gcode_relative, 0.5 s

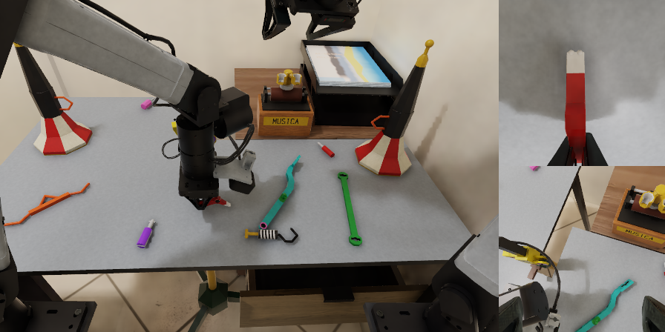R 322 -84 317, 54 35 -77, 39 -91 -13, 79. L 229 66 22, 1 3 -100, -99 -10 -2, 8. Camera -166 -14 465, 75 -2 -66, -1 -100 3

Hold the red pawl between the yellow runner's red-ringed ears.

T1 G91 G1 X0.0 Y0.0 Z0.0 A0.0 B0.0 C0.0 S79.4
T2 G91 G1 X0.9 Y0.5 Z-7.5 A-0.1 B0.0 C0.0 S0.0
